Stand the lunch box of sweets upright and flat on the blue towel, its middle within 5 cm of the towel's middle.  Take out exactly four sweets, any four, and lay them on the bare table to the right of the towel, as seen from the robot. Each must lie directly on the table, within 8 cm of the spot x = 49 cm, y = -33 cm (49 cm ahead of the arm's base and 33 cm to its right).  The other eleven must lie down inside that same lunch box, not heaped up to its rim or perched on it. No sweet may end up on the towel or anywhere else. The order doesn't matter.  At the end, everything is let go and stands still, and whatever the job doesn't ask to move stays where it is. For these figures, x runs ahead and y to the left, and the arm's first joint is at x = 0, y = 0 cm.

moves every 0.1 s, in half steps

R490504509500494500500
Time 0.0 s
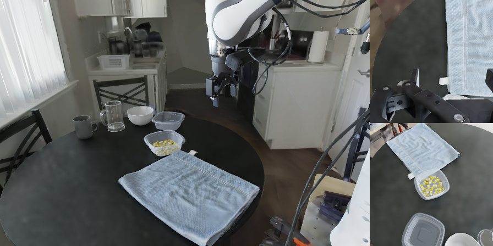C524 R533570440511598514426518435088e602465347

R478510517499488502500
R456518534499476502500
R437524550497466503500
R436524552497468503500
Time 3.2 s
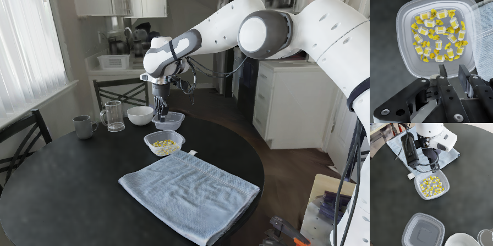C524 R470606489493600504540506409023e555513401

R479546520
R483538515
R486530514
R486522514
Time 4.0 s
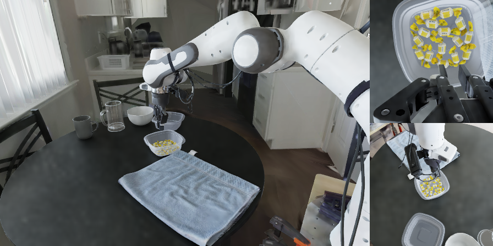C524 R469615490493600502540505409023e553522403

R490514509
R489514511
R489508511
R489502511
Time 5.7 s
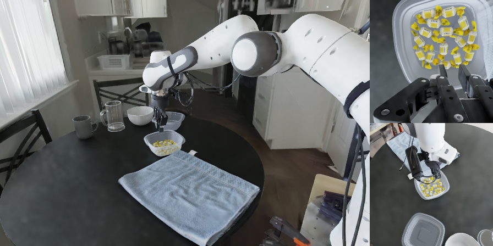C524 R468618491493600503541505409023e553524404

R496498505
R496498505
R496498505
R496498505
R497498503
R497498503
R497498503
R497498503
R497498503
R499498504
R498512506
R500526506502502501500
R499556508
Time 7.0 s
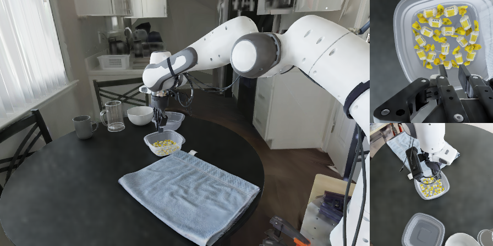C524 R468618491492600503542506409023e553524404

R500580511502504501500
R502580512
R502586512
R499586513
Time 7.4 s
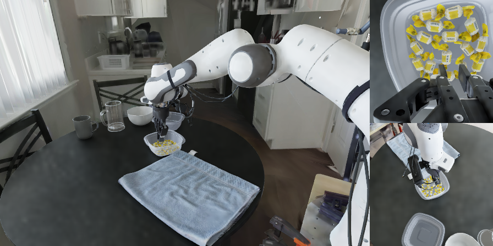C524 R468632491492600503541506409023e551532405

R499562513
R499546513
R499532513
R497522512
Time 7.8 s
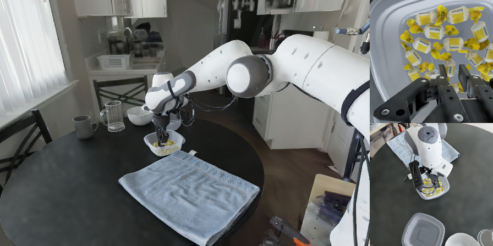C524 R468640492492600503540506409023e551538406

R498518510
R499516508
R500514506
R500514506
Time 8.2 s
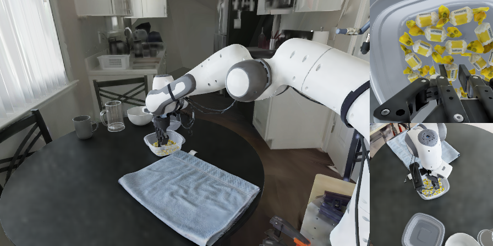C524 R468643492491600503540506409023e551541406

R500512506
R500512504503502499477
R503512503503502499477
R503512503503502499480
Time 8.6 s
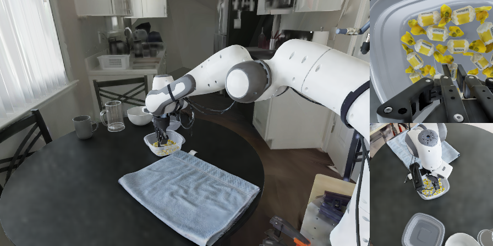C524 R467643492491600503540507409015e551541406

R503512503501502498486
R504512501501502498486
R504512501501502498486
R504512500
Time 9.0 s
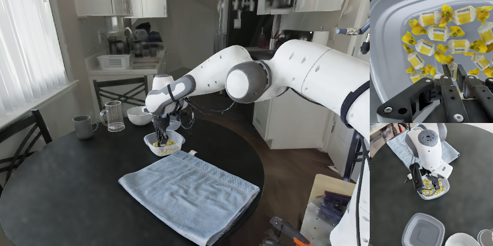C524 R467643493491600503540507409015e551541406

R504512500
R504512500
R504512500
R508498497
R511486494
R514464491
R516442487
R518402488
R518370488
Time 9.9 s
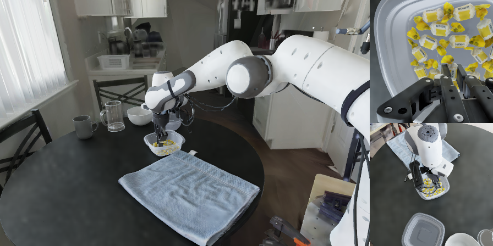C524 R466636493490599505540509409015e551537406

R521376485
R527396481496504494490
R529436477496504494490
R529468477494504493490
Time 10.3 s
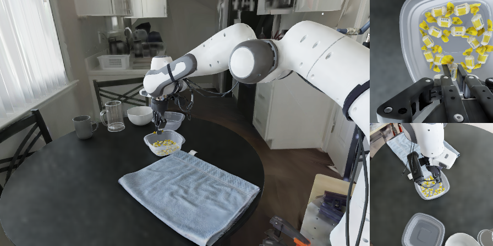C524 R466622494489599506541510409015e552528405

R527486476494504493490
R525492480496504494490
R522488483495504496490
R521486485497504497490
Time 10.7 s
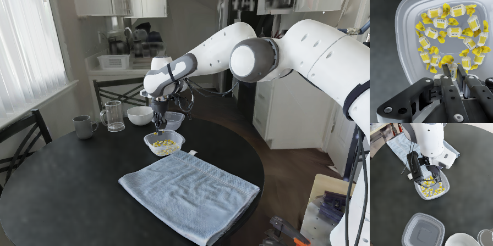C524 R466623493490599505541509409015e552527405

R520482487497504497490
R519482486497504497490
R519482486
R519482486
R519484486
R519482486
R519482486
R518482488
R518482488
R518484488
R518484488
R517484485
R517484485
R516484487
R516482487
R516482487
R518482488
R518482488
R518482488
R533484483497508497490
R549484481497512497490
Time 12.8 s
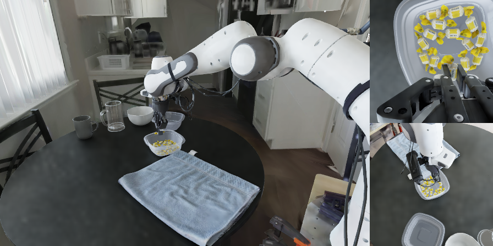C524 R468623493490599505539508408015e553525405

R574486476498518495490
R596490469496524494490
R609494464496528494490
R619494461496530494490
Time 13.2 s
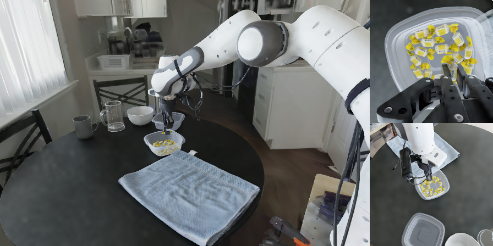C524 R477622492492600504530507405015e557516404

R624494459496530494490
R625492455498530495490
R603490457497526497490
R601490456497526497490
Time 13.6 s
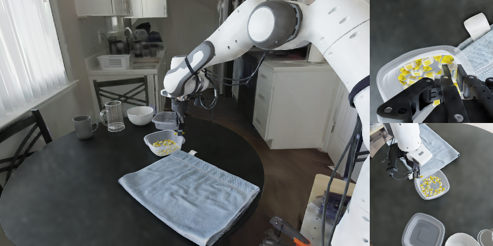C524 R492623489495600505518506402015e562506402

R601490456496528499490
R608492457496530499490
R593492462496526499490
R595492460496528499490
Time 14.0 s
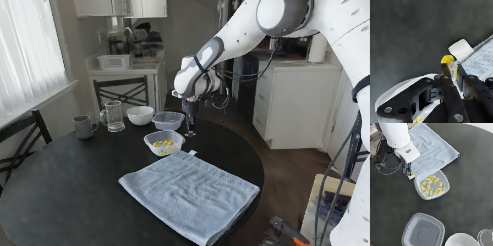C524 R504623486497600504507504400015e567499400

R597490461496530500490
R604492460496532500490
R588490464497526501490
R590490463497526501490
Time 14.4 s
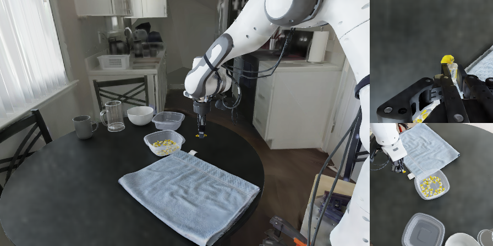C524 R517623484499600503495503400015e571494397

R593490462497528501490
R602492461496532500490
R588490464497528501490
R589490465497528501490
